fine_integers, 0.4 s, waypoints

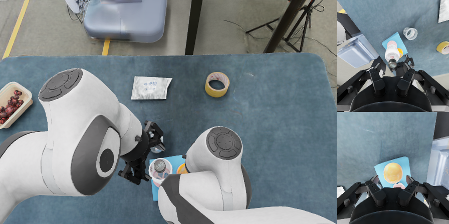R 335 -79 107, 2 14 -99, -99 14 0, 85. L 326 22 280, -14 -33 -93, 91 -41 1, 70. Camera 199 -28 871, 41 2 -91, 0 -100 -2
33452,-7898,10749,-19895,22948,1406,8481,32607,2206,28017,24390,15742,-4417,7028

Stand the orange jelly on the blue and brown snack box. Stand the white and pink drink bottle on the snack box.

33347,-13699,16809,-19914,23020,1357,8478,32739,8444,32945,24477,15766,-4413,7053
